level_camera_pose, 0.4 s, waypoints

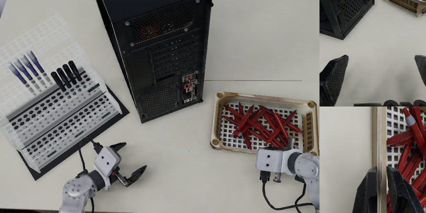R 217 832 276, -43 76 48, 14 -47 87, 9. L -128 815 267, 68 39 62, 67 -2 -74, 81. Camera 868, -6 89 45, 100 7 0
R554708319457576548514453587009 L468704317568539562567498426081

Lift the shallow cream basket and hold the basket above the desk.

R554699318457576549514452586000
